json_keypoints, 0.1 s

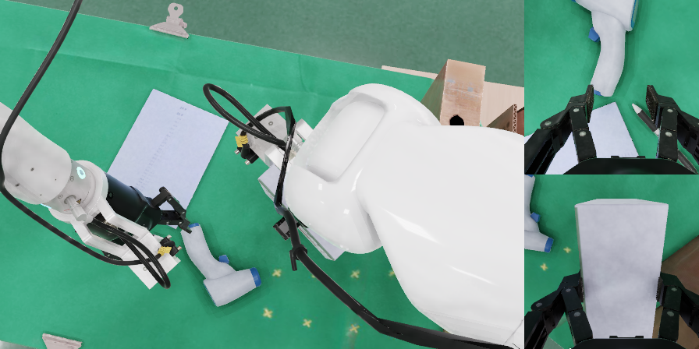R 472 -93 210, 21 2 -98, 80 -58 16, 64. L 404 102 75, 0 -30 -95, -78 59 -19, 55. Camera 283 -66 895, 29 6 -95, 21 -98 0
{"right": {"points": [447.3, -95.0, 327.6, 438.9, -68.2, 203.6, 505.7, -117.3, 217.0]}, "left": {"points": [403.9, 138.3, 189.5, 374.9, 124.0, 67.9, 434.0, 79.5, 82.4]}}

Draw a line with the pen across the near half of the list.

{"right": {"points": [447.3, -94.9, 327.7, 455.7, -80.5, 207.0, 488.9, -105.0, 213.6]}, "left": {"points": [397.9, 213.1, 191.7, 371.8, 176.4, 76.0, 432.5, 159.1, 85.4]}}
